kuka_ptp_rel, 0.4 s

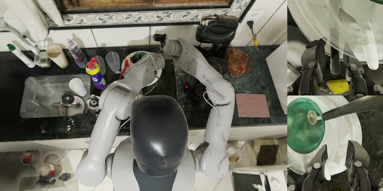R joints 28 -73 -30 -56 52 21 51, 615 -67 115, 32 36 -88, 14 -93 -33, 33. L joints 134 112 -113 -61 -105 53 -45, 495 32 81, 14 26 -96, 38 -91 -19, 26. Camera 1 28 1105, 35 -1 -94, -4 -100 -1

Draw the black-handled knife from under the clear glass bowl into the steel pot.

R: PTP_REL {A1 -0.87, A2 -0.75, A3 -0.04, A4 1.04, A5 -0.02, A6 -0.31, A7 -0.32}
R: GRIP(32.2)
L: PTP_REL {A1 0.44, A2 -0.03, A3 0.06, A4 0.01, A5 -0.20, A6 -0.10, A7 0.50}
L: GRIP(24.8)
